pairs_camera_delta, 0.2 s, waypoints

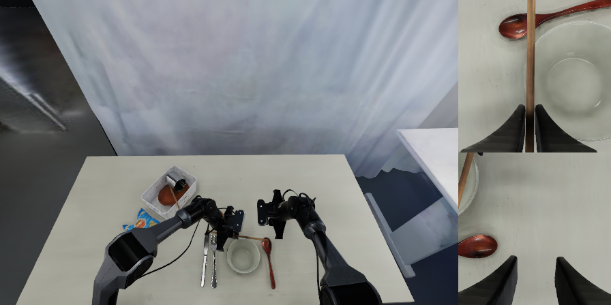R 148 237 854, -25 38 89, 3 -91 40, 30. L 23 315 878, 50 62 61, -23 77 -60, 6. Camera 955, 3 -66 -75

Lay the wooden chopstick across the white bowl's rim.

R: position x=+1 y=-4 z=-2 rotation rx=+0.7 ry=+0.0 rz=-0.3 grip=+1 | L: position x=+5 y=+23 z=-30 rotation rx=+0.3 ry=-3.1 rz=+5.1 grip=-6
